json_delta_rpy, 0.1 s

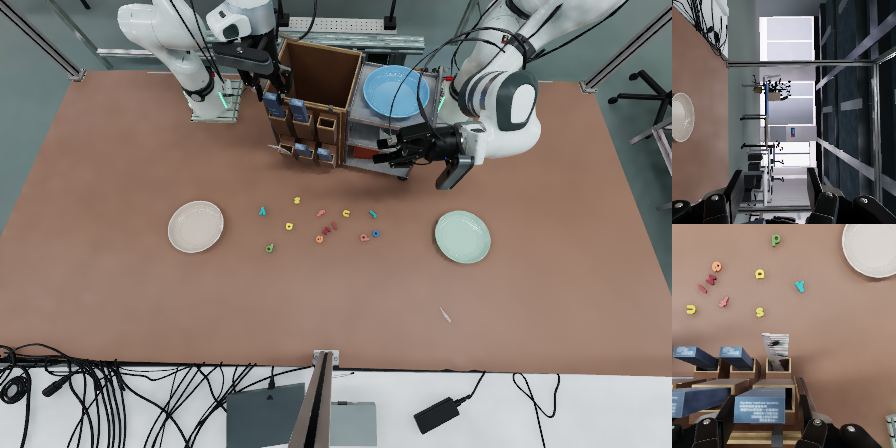R 296 -154 372, 14 -2 -99, -22 -98 -1, 55. L 495 120 430, 17 -99 1, 1 1 100, 56. Camera 837 26 930, -32 0 -95, -2 100 1

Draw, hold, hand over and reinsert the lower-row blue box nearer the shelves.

{"right": {"position": {"x": 2.0, "y": 0.0, "z": 11.3}}}
